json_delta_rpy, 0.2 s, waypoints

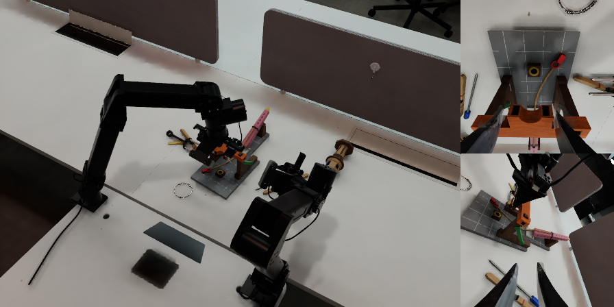R 277 -174 151, 41 85 -31, 70 -8 71, 21. L 290 8 117, 16 -2 -99, 10 99 0, 59. Camera -491 -472 1125, 58 33 -74, 50 -86 0

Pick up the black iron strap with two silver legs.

{"right": {"position": {"x": 0.0, "y": -0.1, "z": 0.1}, "grip": 0.25}, "left": {"position": {"x": 4.1, "y": 32.4, "z": 25.0}, "rotation": {"roll": -2.1, "pitch": 0.2, "yaw": 10.0}, "grip": 0.60}}
